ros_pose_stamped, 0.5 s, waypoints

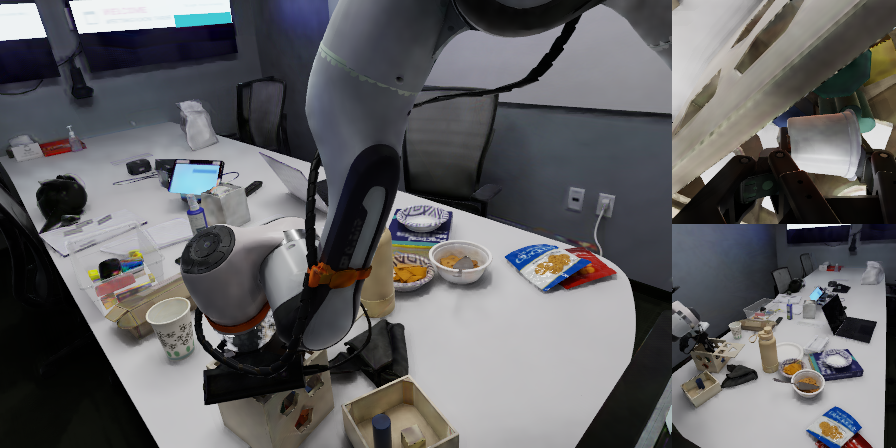R 544 296 77, 24 -24 -94, 60 80 -6, 44. Camera 37 523 613, 71 -56 -43, -65 -75 -10
pose: {position: {x: 0.5439, y: 0.2962, z: 0.0766}, orientation: {x: 0.307, y: 0.936, z: -0.080, w: 0.153}}
gripper: {position: 0.0444}

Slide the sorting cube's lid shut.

pose: {position: {x: 0.5424, y: 0.2952, z: 0.0784}, orientation: {x: 0.311, y: 0.935, z: -0.078, w: 0.150}}
gripper: {position: 0.0576}
